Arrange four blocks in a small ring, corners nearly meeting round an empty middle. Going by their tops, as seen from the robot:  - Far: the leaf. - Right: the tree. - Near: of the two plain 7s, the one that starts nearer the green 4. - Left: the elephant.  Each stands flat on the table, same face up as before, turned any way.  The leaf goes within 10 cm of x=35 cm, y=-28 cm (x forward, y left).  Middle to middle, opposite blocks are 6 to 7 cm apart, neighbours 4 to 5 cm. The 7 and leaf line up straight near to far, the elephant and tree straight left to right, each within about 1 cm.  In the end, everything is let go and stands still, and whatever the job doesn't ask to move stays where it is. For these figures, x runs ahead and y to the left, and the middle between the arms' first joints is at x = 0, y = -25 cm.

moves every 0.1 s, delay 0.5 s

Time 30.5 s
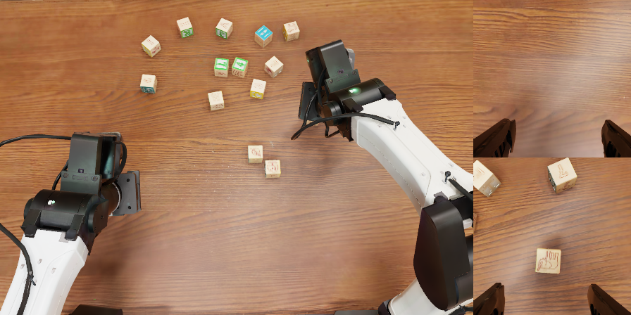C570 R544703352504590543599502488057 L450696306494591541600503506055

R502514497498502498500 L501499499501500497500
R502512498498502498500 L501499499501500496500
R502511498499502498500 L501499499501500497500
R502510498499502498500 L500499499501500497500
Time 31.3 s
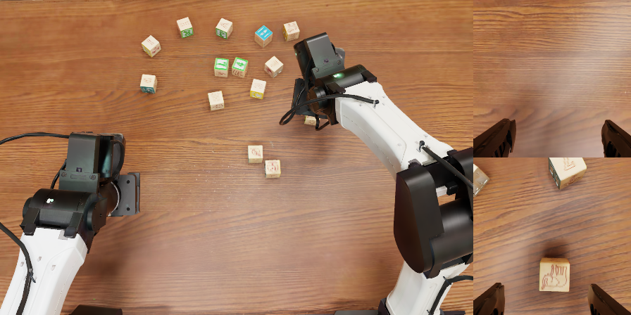C570 R542709355505591541599502485057 L450697305496592539600503503055

R502509498499501497500 L501499499501499496500
R502509498498501497500 L501499499501500496500
R502509498498501497500 L501499499501500496500
R502509498499501498500 L501499499501499497500
R502508498 L501499499501499497500
R502508498499501498500 L501499499501499497500
R502508497499501497500 L501499499501499497500
R502507498499501498500 L501499499501500497500
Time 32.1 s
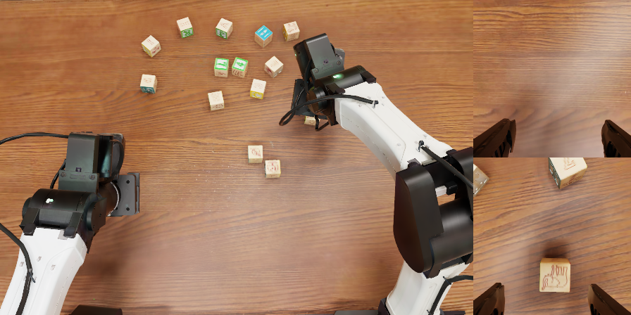C570 R542710355505591541599502485057 L450697305496592539600503503055

R502507498499501498500 L502499499501500497500
R502507498499501498500 L502499499501499497500
R502507498499501498500 L501499499501499497500
R502507498499501498500 L501499499501499497500
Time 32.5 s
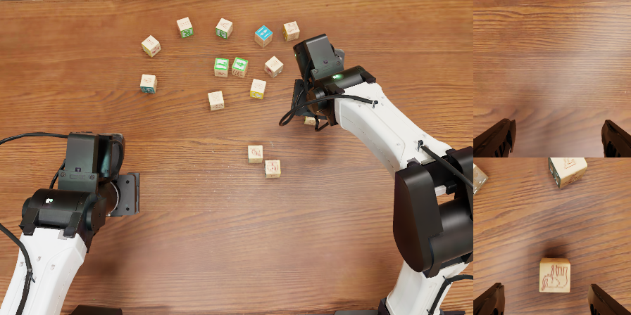C570 R542710355505591541599501485057 L450697305496592539600503503055

R502507498499501498500 L502499499501500497500
R502506498 L502499499501500497500
R501504499 L502499499501500497500
L502499499501499497500
L502499499501499497500
L501499500501499497500
R505512499499501499500 L501499499501499497500
R510522497 L501499499501499497500
R511532495497501499500
